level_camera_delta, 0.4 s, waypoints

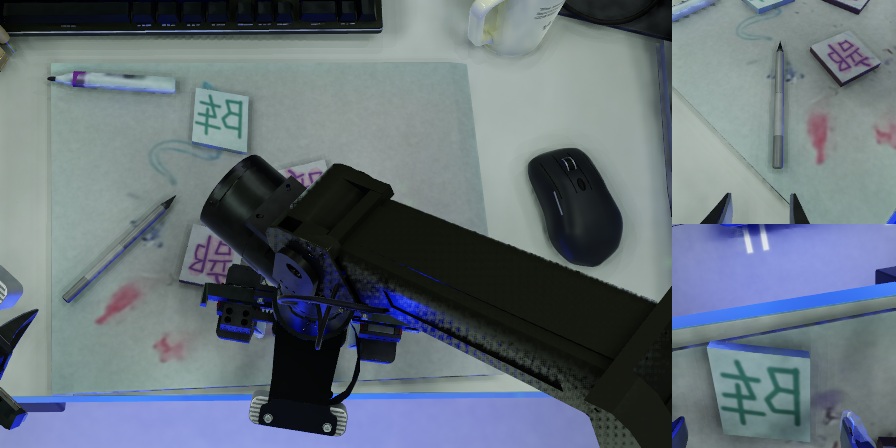R 53 833 231, 1 100 1, -99 1 13, 72. L -187 804 237, 53 60 60, 75 -1 -66, 27. Camera 874, 9 93 37, 100 -9 0

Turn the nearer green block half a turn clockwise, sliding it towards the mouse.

R500501498499499499499 L500500500
